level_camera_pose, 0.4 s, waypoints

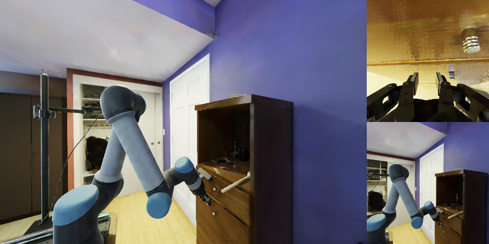R 121 426 623, 43 82 37, 49 13 -86, 30. Camera 497, 0 0 100, 100 0 0
R530607406543582537549513414030

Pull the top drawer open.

R532579395547584526549500413030
